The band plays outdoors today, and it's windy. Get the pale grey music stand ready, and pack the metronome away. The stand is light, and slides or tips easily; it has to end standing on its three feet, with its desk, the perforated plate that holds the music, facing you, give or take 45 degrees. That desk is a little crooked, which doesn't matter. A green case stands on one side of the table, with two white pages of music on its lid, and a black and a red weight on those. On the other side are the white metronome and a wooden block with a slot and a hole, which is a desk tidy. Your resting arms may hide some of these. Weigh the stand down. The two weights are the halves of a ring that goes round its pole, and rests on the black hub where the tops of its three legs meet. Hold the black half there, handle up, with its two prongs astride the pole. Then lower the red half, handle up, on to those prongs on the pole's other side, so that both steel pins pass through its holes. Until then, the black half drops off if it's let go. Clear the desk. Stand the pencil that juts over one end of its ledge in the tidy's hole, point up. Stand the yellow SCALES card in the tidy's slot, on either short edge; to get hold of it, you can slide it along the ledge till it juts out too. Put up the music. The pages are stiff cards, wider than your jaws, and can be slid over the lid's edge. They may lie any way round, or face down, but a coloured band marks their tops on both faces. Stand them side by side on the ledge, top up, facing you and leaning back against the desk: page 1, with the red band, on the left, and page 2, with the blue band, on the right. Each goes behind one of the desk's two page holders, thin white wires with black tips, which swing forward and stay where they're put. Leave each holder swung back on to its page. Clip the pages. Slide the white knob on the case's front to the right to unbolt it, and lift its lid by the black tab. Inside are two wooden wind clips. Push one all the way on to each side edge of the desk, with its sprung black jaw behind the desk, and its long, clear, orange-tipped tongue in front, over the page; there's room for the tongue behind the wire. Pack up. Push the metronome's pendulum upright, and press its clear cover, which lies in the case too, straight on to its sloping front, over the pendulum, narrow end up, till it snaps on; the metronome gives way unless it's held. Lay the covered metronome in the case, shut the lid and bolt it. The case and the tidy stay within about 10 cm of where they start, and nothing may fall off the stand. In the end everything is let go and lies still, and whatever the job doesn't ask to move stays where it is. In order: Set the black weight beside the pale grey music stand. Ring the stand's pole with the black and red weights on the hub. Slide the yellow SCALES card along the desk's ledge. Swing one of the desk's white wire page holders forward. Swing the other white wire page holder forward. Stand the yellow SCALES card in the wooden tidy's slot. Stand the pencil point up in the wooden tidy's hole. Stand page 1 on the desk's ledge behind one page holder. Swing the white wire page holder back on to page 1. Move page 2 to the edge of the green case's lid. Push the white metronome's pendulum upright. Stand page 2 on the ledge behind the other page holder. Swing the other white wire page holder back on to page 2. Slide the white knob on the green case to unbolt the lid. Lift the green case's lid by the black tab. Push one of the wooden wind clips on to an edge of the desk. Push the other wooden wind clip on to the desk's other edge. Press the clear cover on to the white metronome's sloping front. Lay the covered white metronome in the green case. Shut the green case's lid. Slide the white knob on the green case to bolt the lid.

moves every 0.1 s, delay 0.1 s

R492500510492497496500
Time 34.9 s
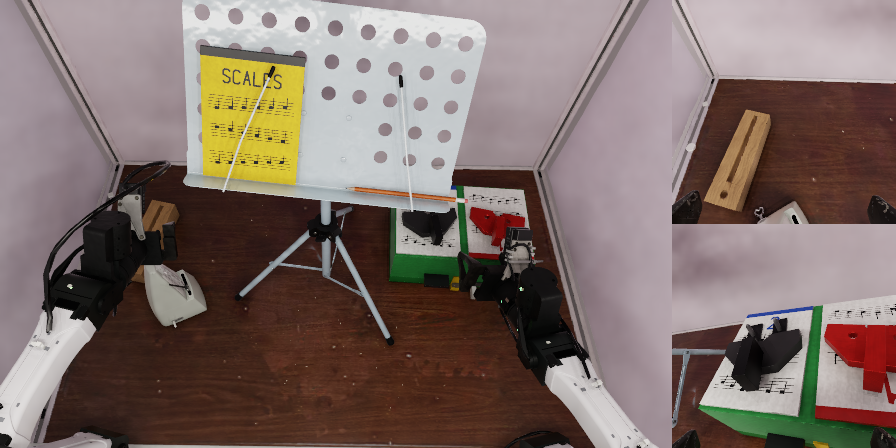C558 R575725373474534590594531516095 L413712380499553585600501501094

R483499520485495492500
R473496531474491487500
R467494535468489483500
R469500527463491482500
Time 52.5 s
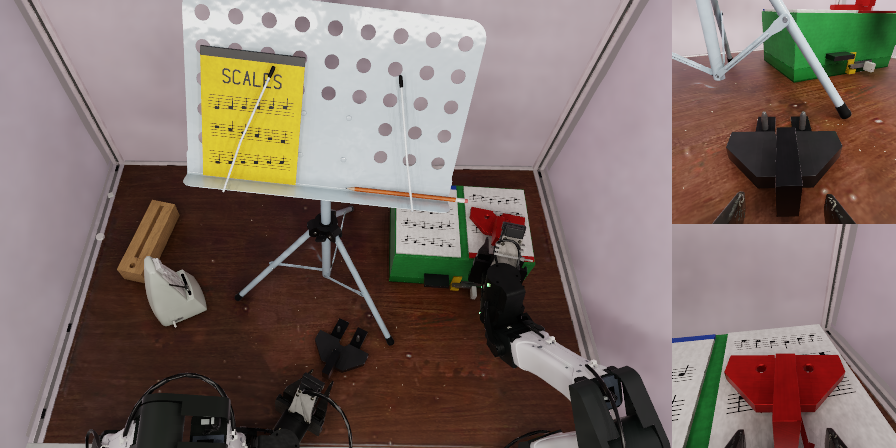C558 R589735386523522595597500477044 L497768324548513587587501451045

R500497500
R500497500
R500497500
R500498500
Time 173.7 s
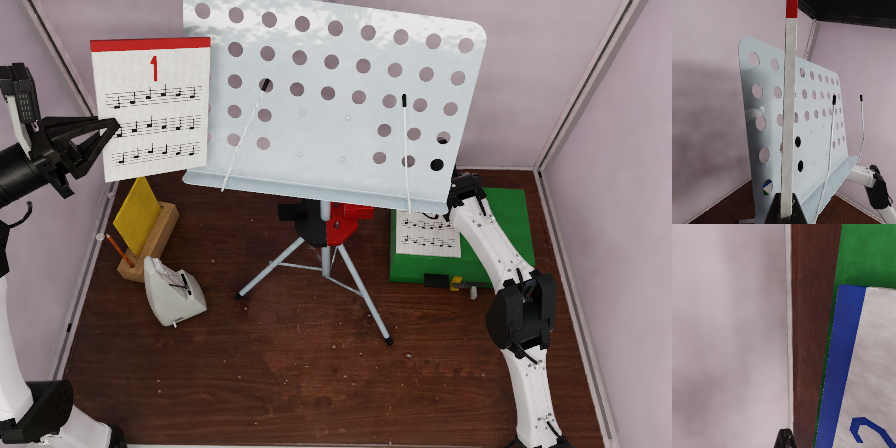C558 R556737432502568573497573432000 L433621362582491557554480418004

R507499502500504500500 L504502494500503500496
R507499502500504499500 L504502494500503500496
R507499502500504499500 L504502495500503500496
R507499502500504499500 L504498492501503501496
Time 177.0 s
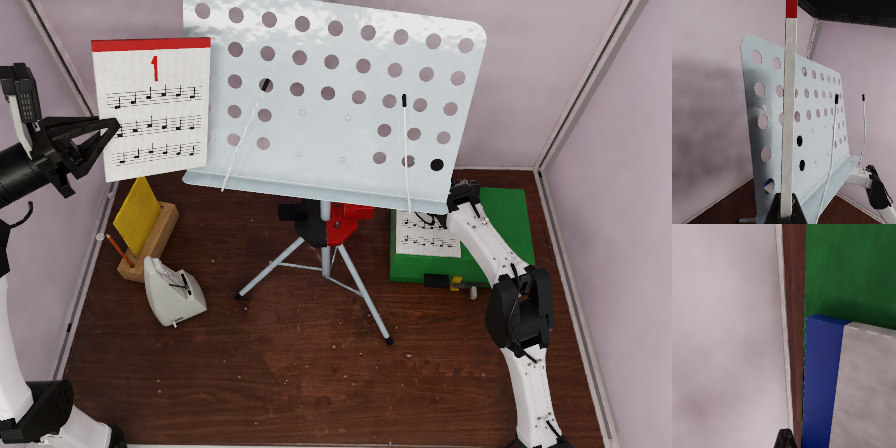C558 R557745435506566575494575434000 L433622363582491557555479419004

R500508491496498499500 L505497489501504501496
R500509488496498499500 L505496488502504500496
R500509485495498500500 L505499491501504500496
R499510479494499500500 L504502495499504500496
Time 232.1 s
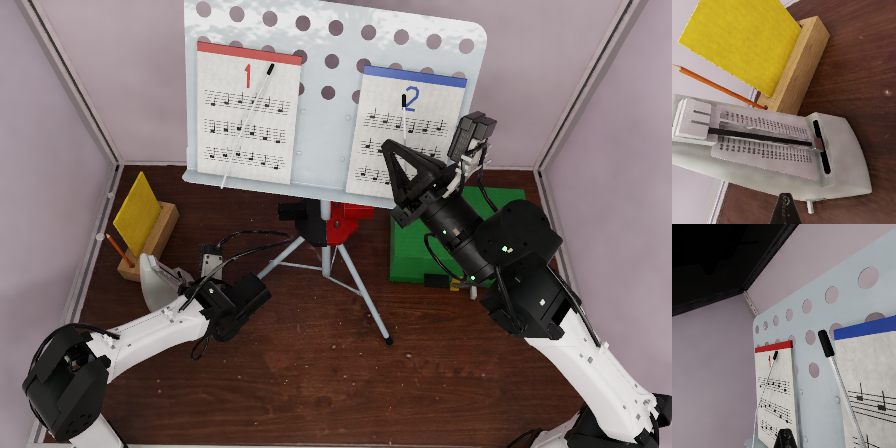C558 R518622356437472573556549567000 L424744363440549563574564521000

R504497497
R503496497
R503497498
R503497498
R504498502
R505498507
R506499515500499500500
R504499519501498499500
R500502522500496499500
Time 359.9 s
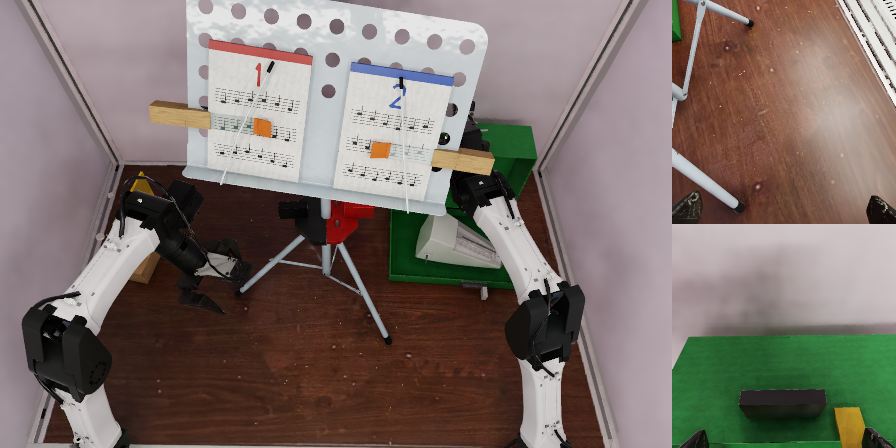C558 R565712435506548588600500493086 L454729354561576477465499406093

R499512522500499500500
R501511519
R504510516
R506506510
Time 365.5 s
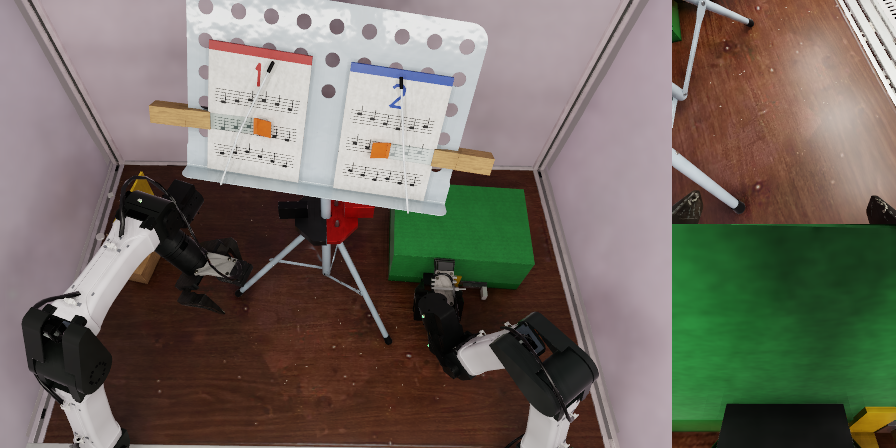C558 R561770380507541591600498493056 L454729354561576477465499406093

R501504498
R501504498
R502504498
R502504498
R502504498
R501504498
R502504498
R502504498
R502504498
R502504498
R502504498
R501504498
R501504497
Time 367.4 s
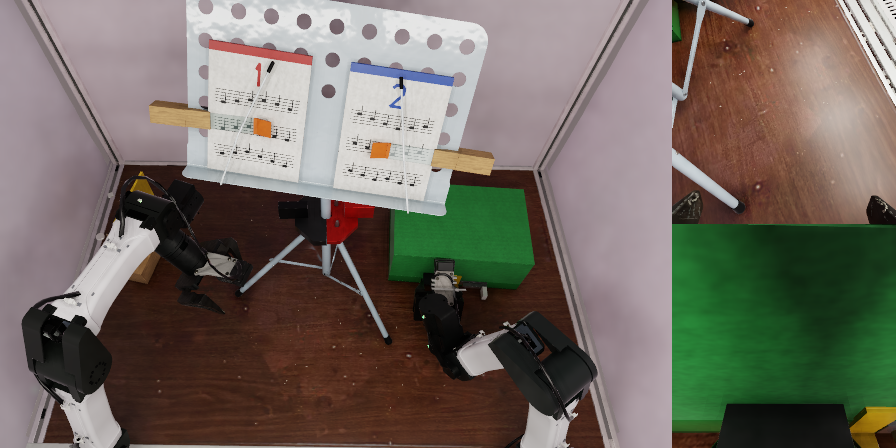C558 R561770380507540591600498494056 L454729354561576477465500406093

R501504497
R501504497
R501504497
R501504497
R501504497
R502498497499500501529
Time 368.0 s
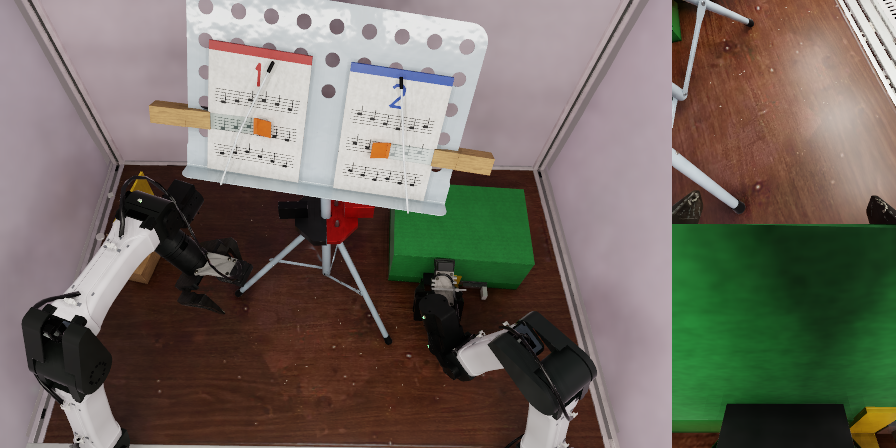C558 R561770380507540591600498494056 L454729354561576477465500406093

R502492498499500501529
R502490499500501500520
R501486502
R501483494
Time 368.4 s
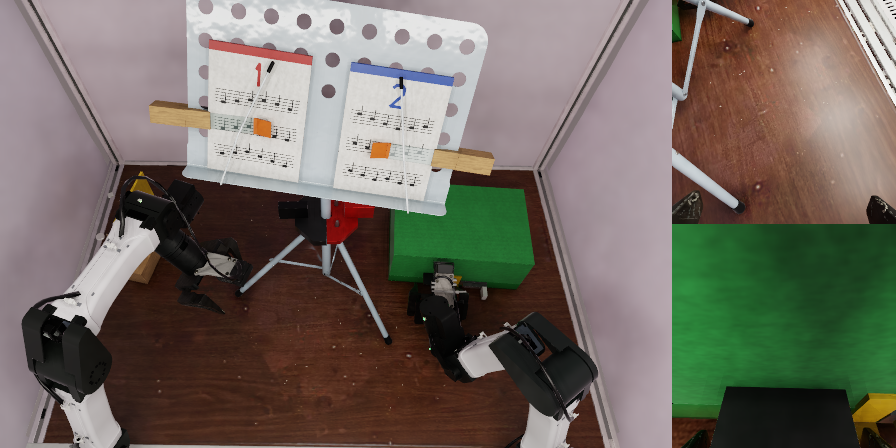C558 R561771378505542590600498496084 L454729354561576477465500406093

R500482485
R504480474
R507479468502503501500
R523485471503504500500
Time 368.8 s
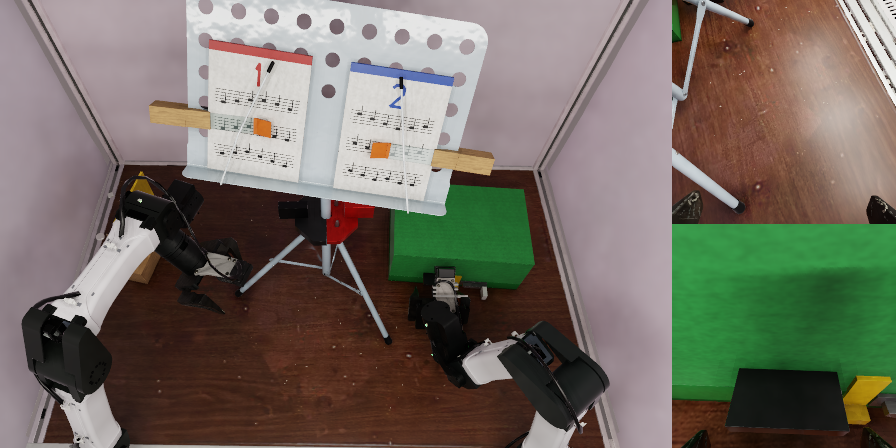C558 R560769373503543590600499498084 L454729354561576477465500406093

R538491478504505500500
R550497485504505499500
R554496492506505500500
R547488500508502501460
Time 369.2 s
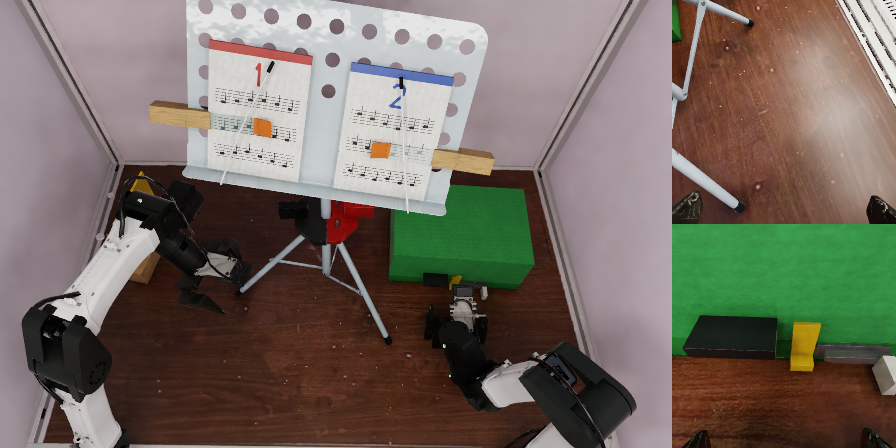C558 R571771363505544589600498495084 L454729354561576477465500406093

R539482505509500501460
R527478508509498501462
R521477510508497501487
R510480508507496500492
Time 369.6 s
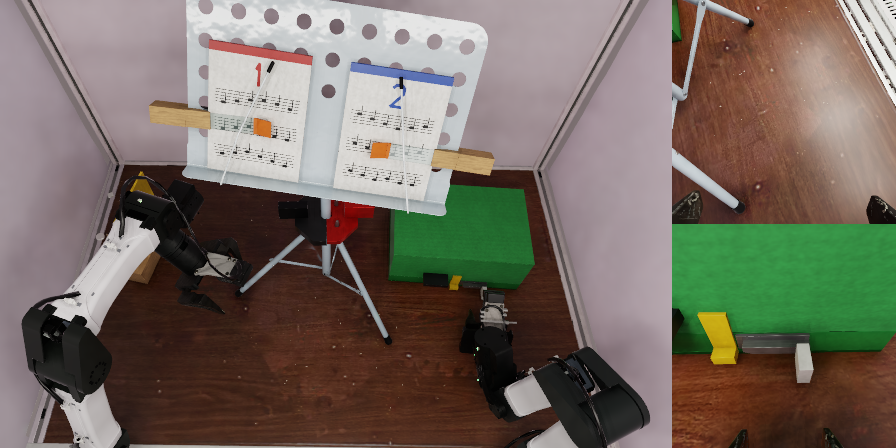C558 R585771362509543590600499491037 L454729354561576477465500406093

R503484507505497500500
R498488505504497499500
R499489505504499499500
R500489505504500499500
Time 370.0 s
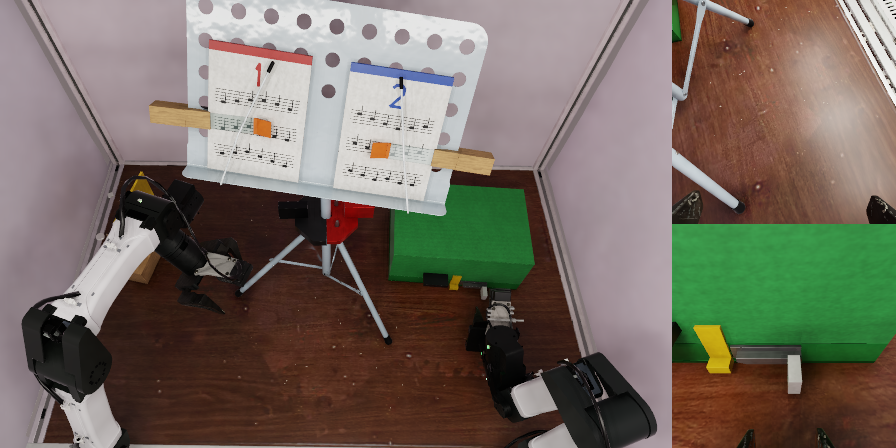C558 R587769362505541591600500494033 L454729354561576477465500406093

R501489505504500499500
R501489505504501499500
R501489505504501499500
R502489505504501499500
R502489505504501499500
R502489505504501499500
R502489505504501499500
R502489505504501499500
R502489505504501499500
R502491504503501500500
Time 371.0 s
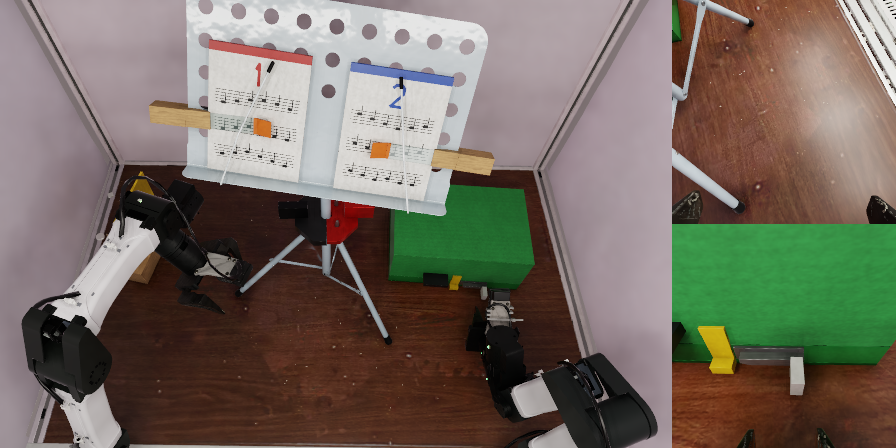C558 R586769363505541591600499495033 L454729354561576477465500406093

R502494504
R502496503
R502497503
R502497503
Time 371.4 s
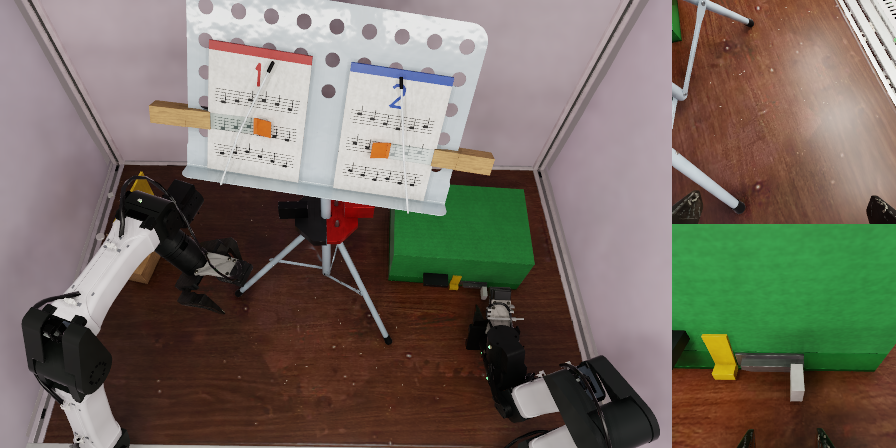C558 R586767363505539592600499495033 L454729354561576477465500406093

R502497503
R502497503
R502497503
R502497503
R501498502
R501498502
R501499502
R501499502
R502504507
R504510511
R506517517
R505519523500501501500
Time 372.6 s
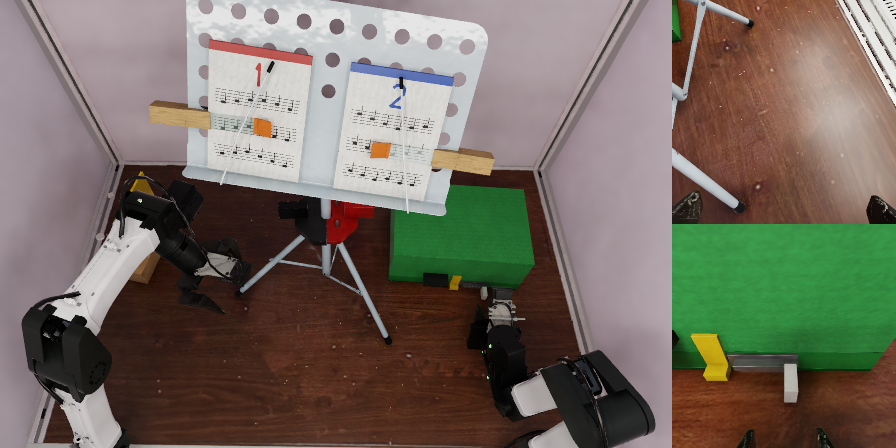C558 R588770364506540591600499494033 L454729354561576477465500406093

R502509529503500502500
R499500532505499502500
R498494529505498502500
R497495524503498501500
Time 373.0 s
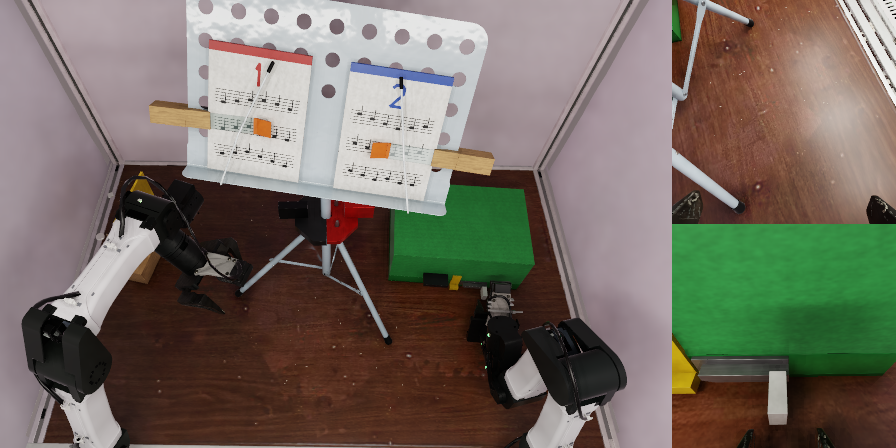C558 R590775370508541591600499492033 L454729354561576477465500406093

R497498515
R497502508
R495507503
R492508502
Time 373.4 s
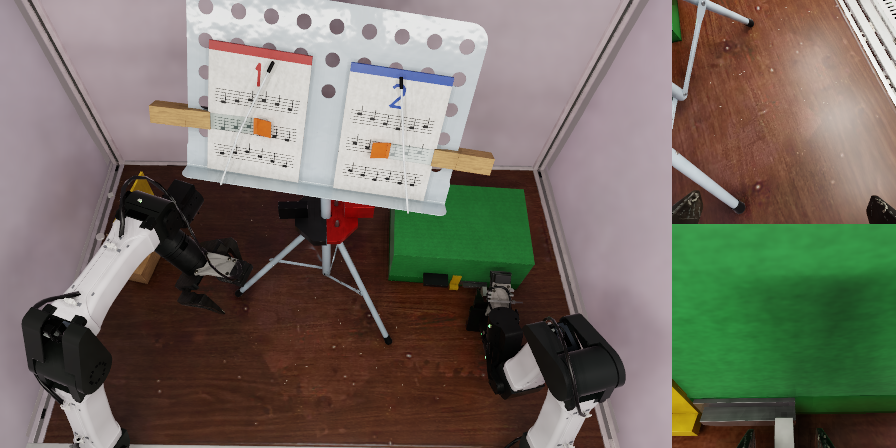C558 R590772375507537593600500493033 L454729354561576477465500406093

R487508503
R483507503
R481507503
R482508502497502500500
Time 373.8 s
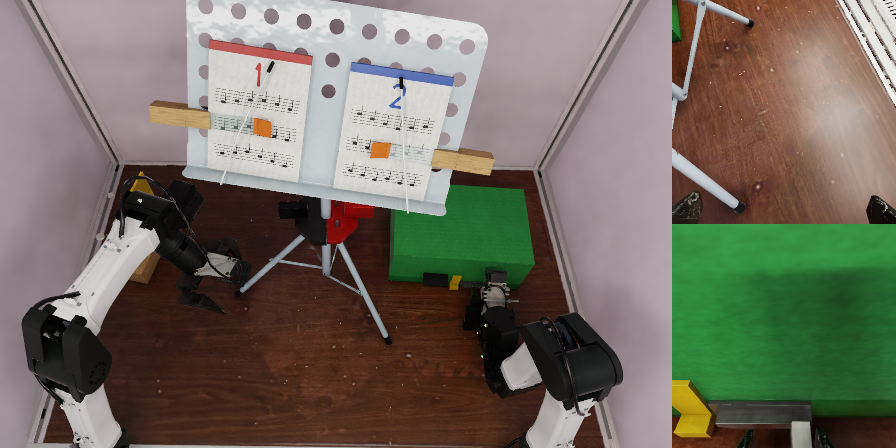C558 R587772375505537593600500495033 L454729354561576477465500406093

R483509501497502501500
R480508502497502501500
R482508501497502501500
R484508501497502501500
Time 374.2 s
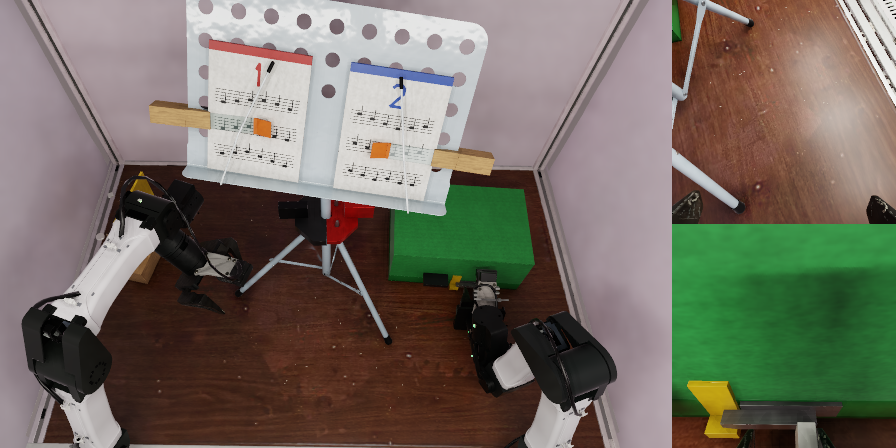C558 R582772376506537593600499494033 L454729354561576477465500406093

R490508501498502501500
R494508501498501501500
R494508501
R493507501
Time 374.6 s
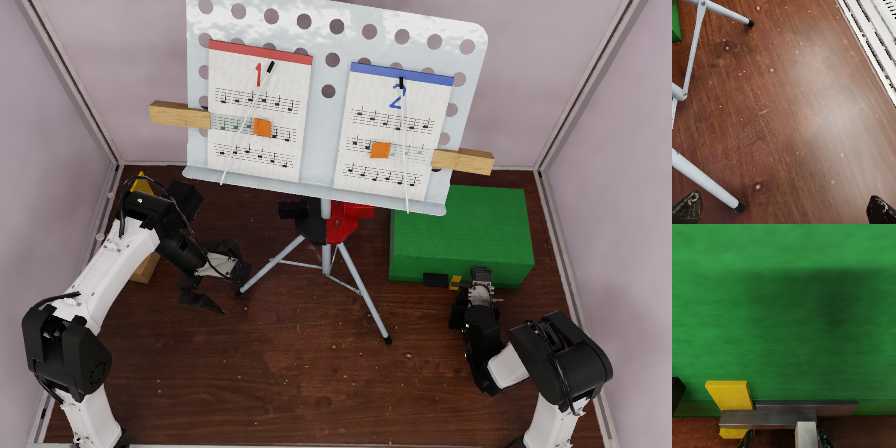C558 R580772376507538592600498493033 L454729354561576477465500406093

R497505500
R501504498
R503500491
R504495484500499502500
R504489475
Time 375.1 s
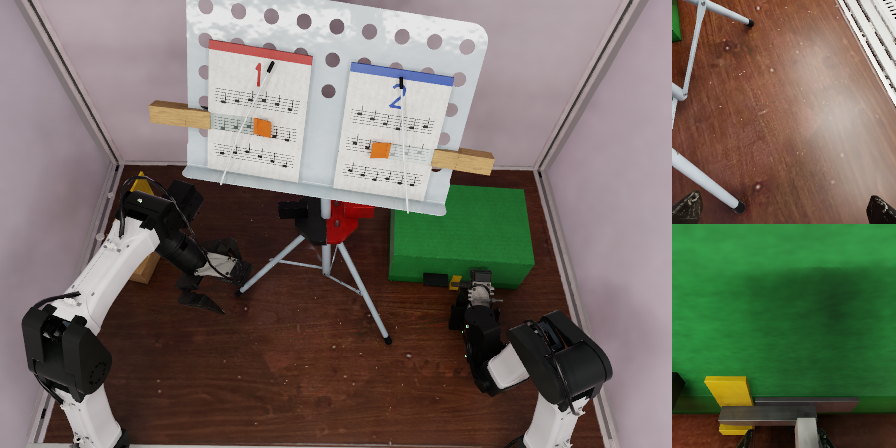C558 R580773375507538592600498493033 L454729354561576477465500406093

R502482472502500502500
R499483474
R499489475
R501500482497502500500
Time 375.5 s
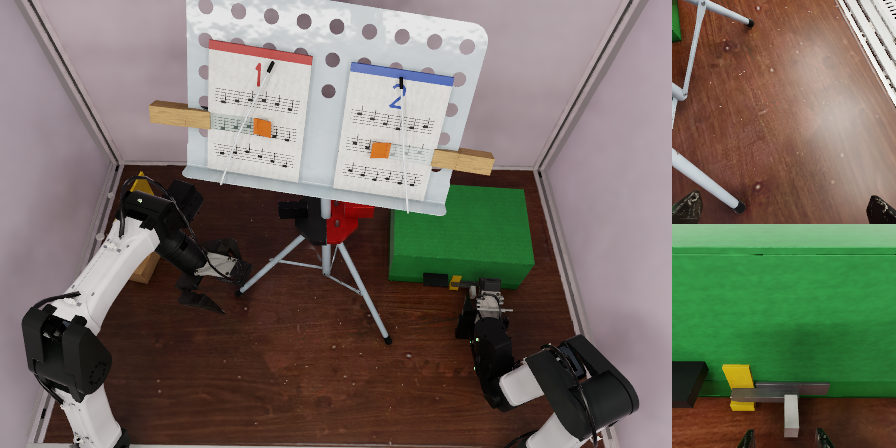C558 R581765368505533594600500495033 L454729354561576477465500406093

R504508488496503499500
R504513492495503499500
R503513493495502499500
R502513494495502499500
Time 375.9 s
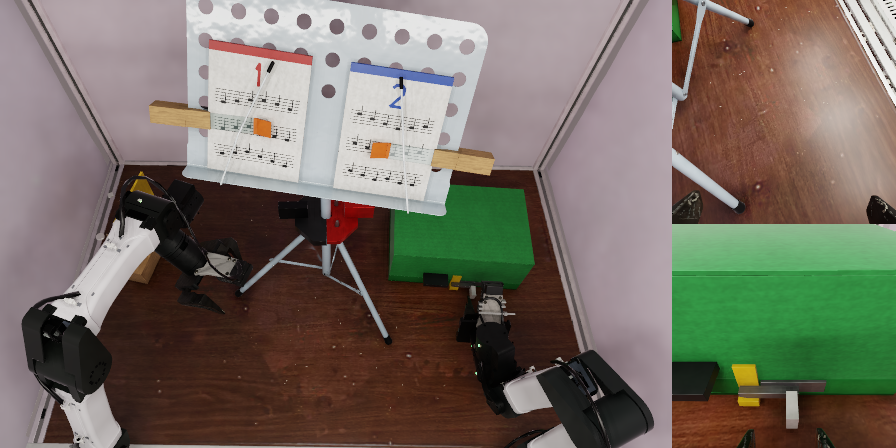C558 R581763366505532594600501495033 L454729354561576477465500406093

R502512494496502499500
R502512494496502499500
R502511494496502499500
R502511494496502499500
R501511495496502499500
R501511495496502499500
R501511495496502500500
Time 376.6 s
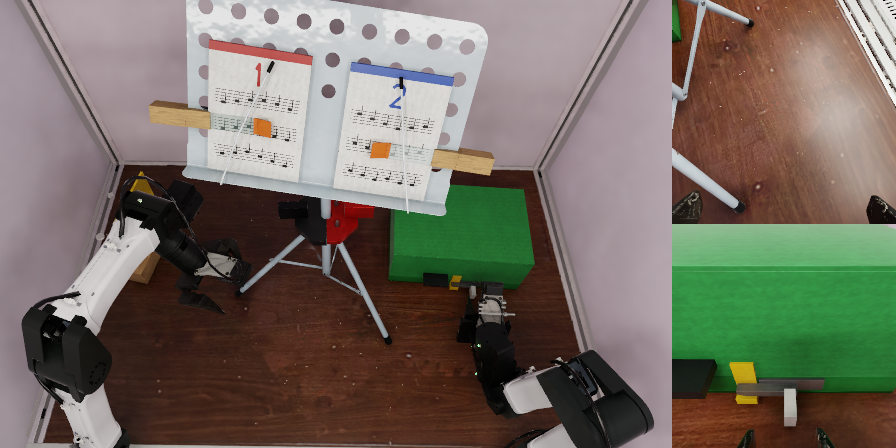C558 R581763366505533594600500494033 L454729354561576477465500406093

R502511495496502500500
R502511495496501500500
R501511495496501499500
R501511495496501499500
R501511495496501499500
R501511495496501499500
R501511495496501499500
R502511495496501500500
R502509496497501500500
R502505497
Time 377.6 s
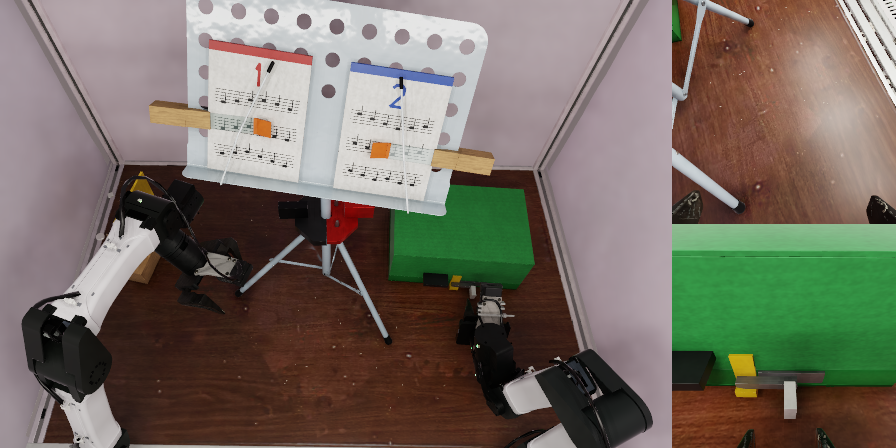C558 R581765365506535593600500494033 L454729354561576477465500406093

R501502499
hold
hold
hold
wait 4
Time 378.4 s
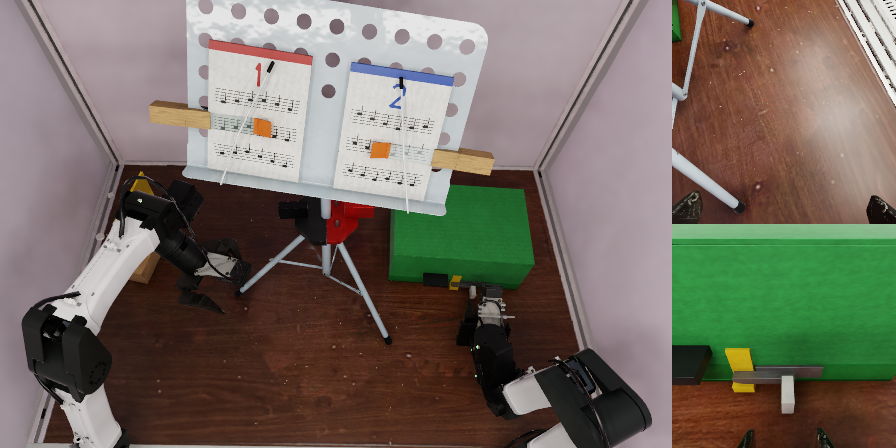C558 R582766365506536593600500493033 L454729354561576477465500406093

hold
hold
hold
hold
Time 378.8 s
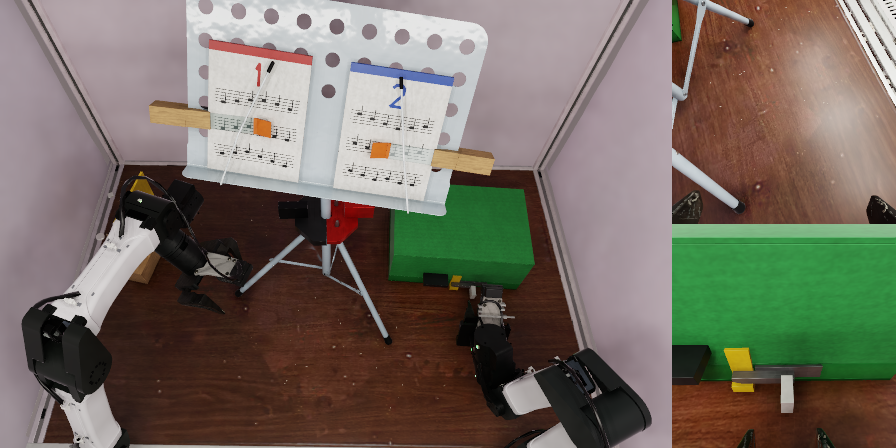C558 R582766365506536593600500493033 L454729354561576477465500406093

hold
hold
hold
hold
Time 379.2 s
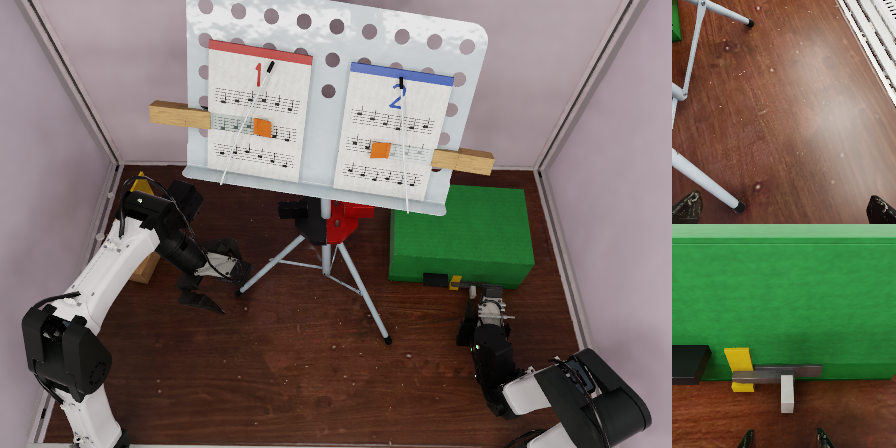C558 R582766365506536593600500493033 L454729354561576477465500406093

done
